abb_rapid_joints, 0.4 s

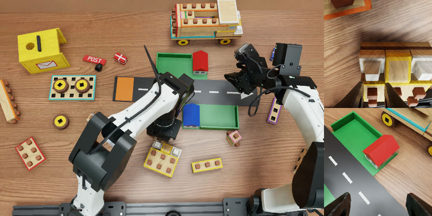R joints -5 95 62 -22 -33 -37, 410 -197 146, 54 50 -67, 67 -74 -1, 58. L joints -39 116 85 -78 7 -15, 215 41 74, -32 11 -94, -39 -92 3, 24. Camera 18 44 908, 34 -2 -94, -3 -100 1
T_ROB_R: MoveAbsJ [-4.9,94.6,61.8,-22.0,-33.4,-36.7], vmax, fine, tool0;
T_ROB_R: g_MoveTo 57.6;
T_ROB_L: MoveAbsJ [-39.5,115.7,84.6,-77.8,7.1,-15.4], vmax, fine, tool0;
T_ROB_L: g_MoveTo 23.6;

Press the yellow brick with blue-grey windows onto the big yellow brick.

T_ROB_R: g_MoveTo 58.2;
T_ROB_L: MoveAbsJ [-41.8,114.4,89.2,-80.8,5.2,-10.7], vmax, fine, tool0;
T_ROB_L: g_MoveTo 23.4;
